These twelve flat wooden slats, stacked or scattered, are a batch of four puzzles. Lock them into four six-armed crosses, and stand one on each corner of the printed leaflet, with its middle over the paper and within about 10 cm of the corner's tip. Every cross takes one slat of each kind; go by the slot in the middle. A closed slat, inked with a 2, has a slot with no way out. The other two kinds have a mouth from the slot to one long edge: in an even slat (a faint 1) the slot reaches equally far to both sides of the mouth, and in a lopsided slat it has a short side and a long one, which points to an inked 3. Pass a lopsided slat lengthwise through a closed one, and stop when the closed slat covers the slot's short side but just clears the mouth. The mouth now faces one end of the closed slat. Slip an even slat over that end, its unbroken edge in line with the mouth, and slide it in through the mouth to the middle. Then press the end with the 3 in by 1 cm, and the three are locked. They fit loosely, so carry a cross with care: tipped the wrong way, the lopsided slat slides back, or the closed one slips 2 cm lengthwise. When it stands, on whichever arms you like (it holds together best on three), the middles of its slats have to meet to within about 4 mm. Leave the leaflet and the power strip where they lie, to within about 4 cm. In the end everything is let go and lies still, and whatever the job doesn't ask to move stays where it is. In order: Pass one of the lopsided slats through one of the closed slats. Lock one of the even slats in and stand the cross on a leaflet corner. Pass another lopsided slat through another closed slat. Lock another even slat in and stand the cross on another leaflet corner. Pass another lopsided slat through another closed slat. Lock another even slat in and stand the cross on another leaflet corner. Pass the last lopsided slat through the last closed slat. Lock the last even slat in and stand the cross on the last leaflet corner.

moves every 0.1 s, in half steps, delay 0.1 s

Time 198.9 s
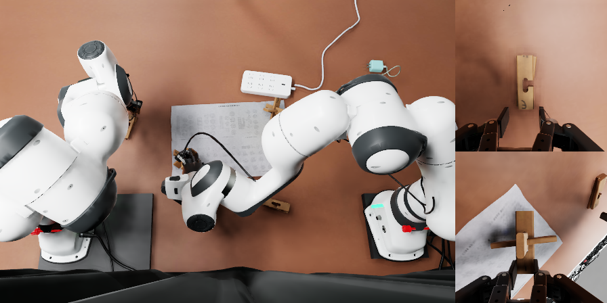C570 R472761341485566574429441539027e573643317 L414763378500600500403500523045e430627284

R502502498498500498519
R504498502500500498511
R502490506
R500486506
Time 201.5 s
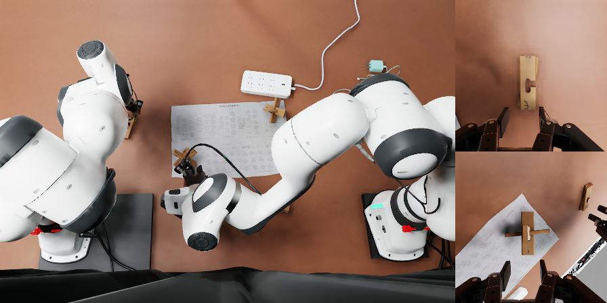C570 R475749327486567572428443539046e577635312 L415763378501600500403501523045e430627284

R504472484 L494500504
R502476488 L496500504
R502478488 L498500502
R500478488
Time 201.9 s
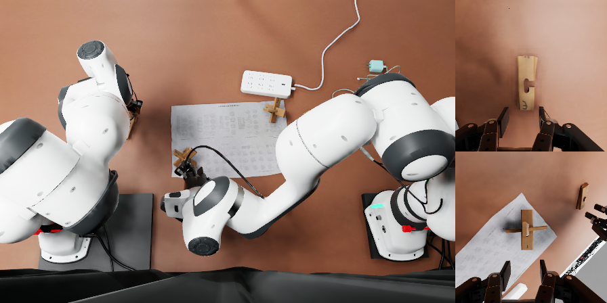C570 R475745325486567573428443539046e578633311 L414763378500600500403500523045e431628283

R500478486 Le510510492
R500480486 Le508510494
R500484490
R498490494
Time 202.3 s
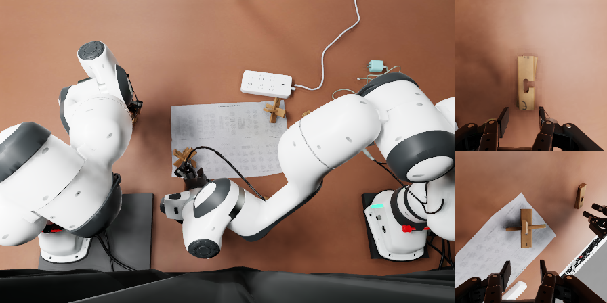C570 R476743324486567573428443539046e579631310 L414763378500600500403500523045e432629282

R498494496
R498496498
R496496498
R496496498
R496496498
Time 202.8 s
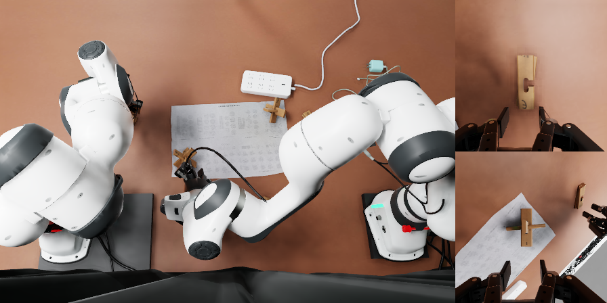C570 R476742323486567573428443539046e580631310 L414763378500600500403500523045e433630282

R496498500
R496498502
R496500504
R496500504
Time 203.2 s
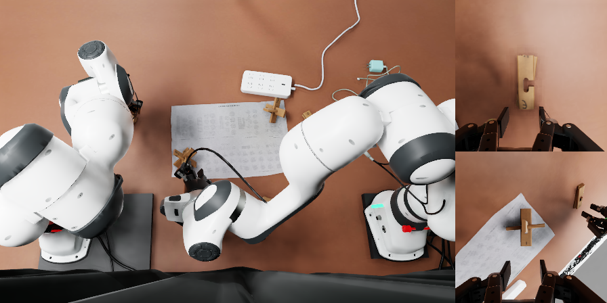C570 R476741323486567573428442539046e580631309 L414763378500600500403500523045e433630282

R496502502
hold
R496502498
R498502498
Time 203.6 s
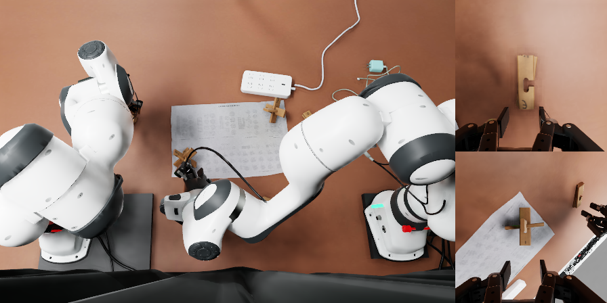C570 R476741323486567573428442539046e580630309 L414763378500600500403500523045e433630282

R498502498
R498504498
hold
R518504510496504504500
R538506519492508508500
R563508533488516514500
R585506542484520520500
R581502538486518520500
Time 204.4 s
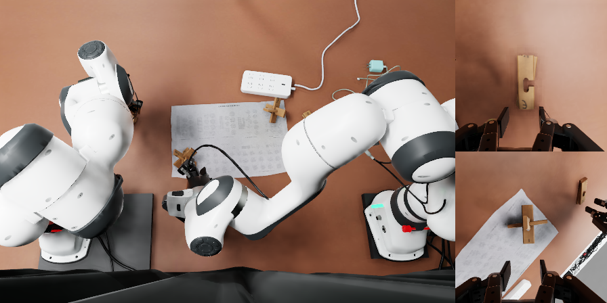C570 R479743325487569571432442544046e582629310 L414763378500600500403500523045e433630282

R589498540485520522500
R597498538481524524500
R585498528482522520500
R591496532483524522500
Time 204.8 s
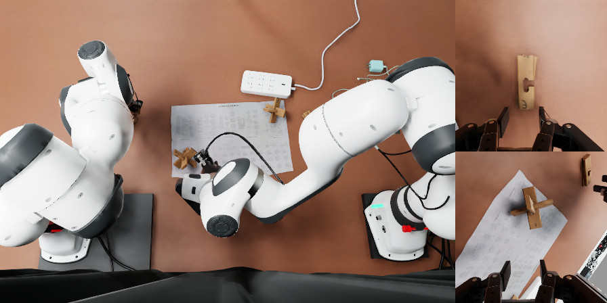C570 R489744332488574567443440556046e589623312 L414763378500600500403500523045e433630282

R595498532481528524500
R601500534477534527500
R605500538477538527500
R603500538477538527500
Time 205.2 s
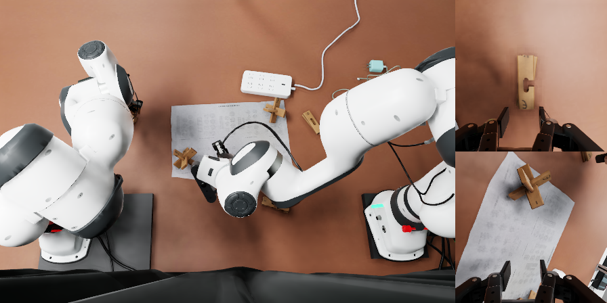C570 R500744337489580560459442570046e598617312 L414763378500600500403500523045e433630282

R601500536477540527500
R601500532477540525500
R599500530479542523500
R597500530479542523500
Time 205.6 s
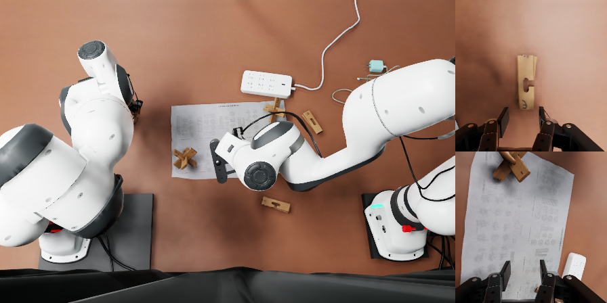C570 R512745343491586551482449584046e607612311 L414763378500600500403500523045e433630282

R595502528478542521500
R595502528478542519500
R595504528478544517500
R593504526478544517500
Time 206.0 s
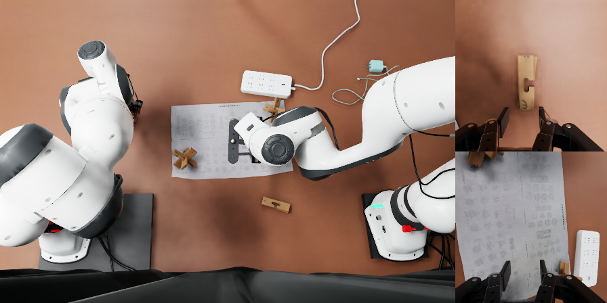C570 R523745349492591541506459591046e614608308 L415763378500600500403500523045e433630282

R593504526480544514500
R593504526480542512500
R593504528480540510500
R593506528480540508500
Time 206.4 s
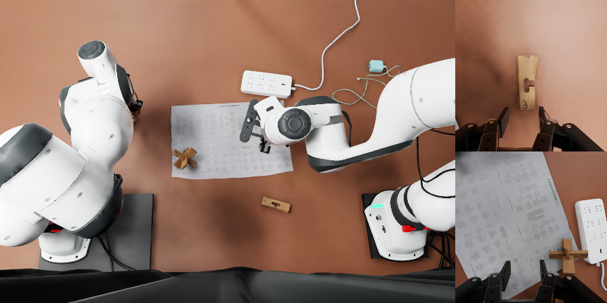C570 R534746354494595532532472591046e619607305 L415763378500600500403500523045e432630282

R595506530480540508500
R597508530482542506500
R597508530482542506500
R599510530482542504500
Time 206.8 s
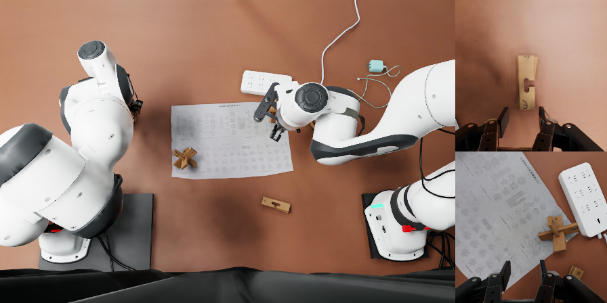C570 R545746360495598521554484583046e623605303 L415763378500600500403500523045e432630282

R601512530482542502500
R603516532482540500500
R607518531480540498500
R586516520484528496500
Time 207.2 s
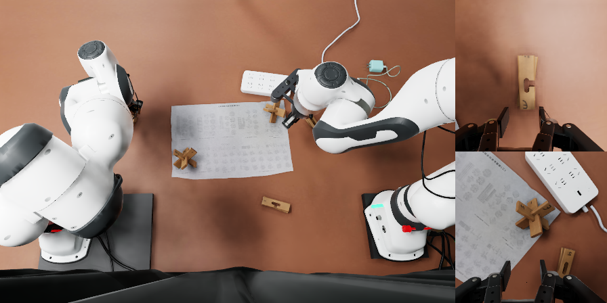C570 R557748367495599513572494569046e626605302 L415763378500600500403500523045e432630282

R584520518486526494500
R586524518486526494500
R586528516484526492500
R580542514486520494500
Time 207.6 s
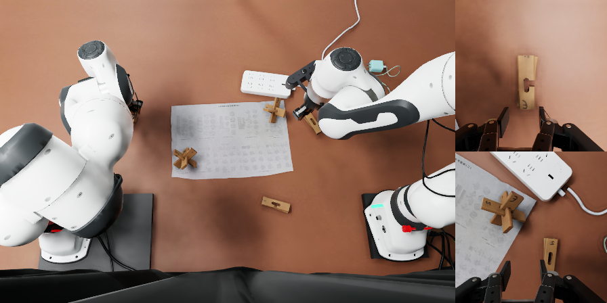C570 R568749372497600507583499556046e627605304 L415763378500600500403500523045e432630282

R566552508488516494500
R554558503490510494500
R542556501492508496500
R530546499494504496500
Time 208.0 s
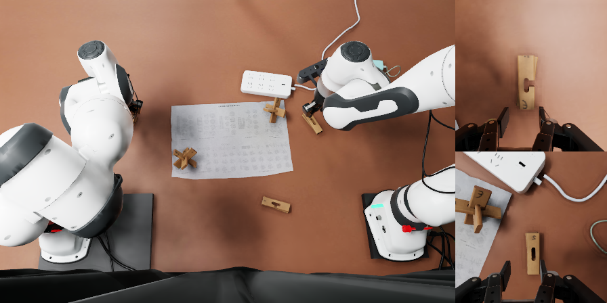C570 R577754375498600502588500548046e627605308 L415763378500600500403500523045e432630282

R520542496
R514538496
R510536496
R510536496
